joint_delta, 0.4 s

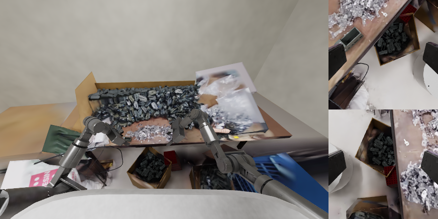R joints 148 -101 -89 -35 22 88 -80, 586 -31 126, 2 49 -87, 100 -2 1, 94. L joints -109 -85 113 -106 -21 98 14, 555 298 151, 29 -29 -91, -71 -70 0, 94. Torso joints 286. Base. Camera 58 1 858, 77 0 -64, 1 -100 1

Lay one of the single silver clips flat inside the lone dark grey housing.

L500500500500500500500499 B520500498
